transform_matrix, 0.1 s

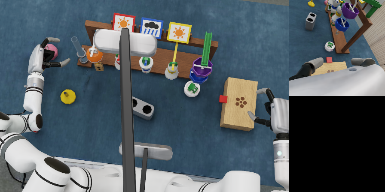R 309 -324 238, 44 69 -57, 89 -25 39, 60, tips -4 83 137, -15 134 153, -14 79 81, -30 80 71, -46 83 61. L 470 357 109, 57 -80 -19, 81 59 -4, 78, tips 4 72 140, 17 144 150, 18 80 81, 34 81 71, 54 79 71. Camera -4 -1 1354, 26 3 -97, 11 -99 0
right matrix: -0.128 0.888 0.442 0.309 0.675 -0.248 0.694 -0.324 0.726 0.387 -0.568 0.238; gripper: 0.060; thumb: -0.004 0.083 0.137; index: -0.015 0.134 0.153; middle: -0.014 0.079 0.081; ring: -0.030 0.080 0.071; little: -0.046 0.083 0.061
left matrix: -0.142 0.807 0.573 0.470 0.136 0.589 -0.797 0.357 -0.980 -0.035 -0.194 0.109; gripper: 0.078; thumb: 0.004 0.072 0.140; index: 0.017 0.144 0.150; middle: 0.018 0.080 0.081; ring: 0.034 0.081 0.071; little: 0.054 0.079 0.071

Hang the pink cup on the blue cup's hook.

right matrix: -0.129 0.888 0.441 0.309 0.676 -0.246 0.694 -0.324 0.725 0.388 -0.569 0.238; gripper: 0.058; index: -0.014 0.134 0.153
left matrix: -0.250 0.736 0.630 0.477 0.184 0.674 -0.715 0.372 -0.951 -0.063 -0.304 0.100; gripper: 0.085; thumb: 0.004 0.073 0.140; index: 0.017 0.143 0.150
